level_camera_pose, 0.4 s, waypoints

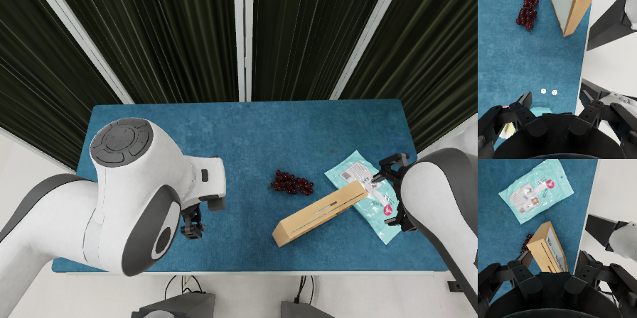R 296 568 145, -15 99 -2, 9 -1 -100, 85. L -107 576 135, 9 100 0, 12 -1 -99, 85. Camera 867, -3 92 40, 100 3 0
R574642286485599498509499400085 L473644284509600500512499401085

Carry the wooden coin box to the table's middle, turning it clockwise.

R574645292473596491524498403085 L489646279515599505525501403085
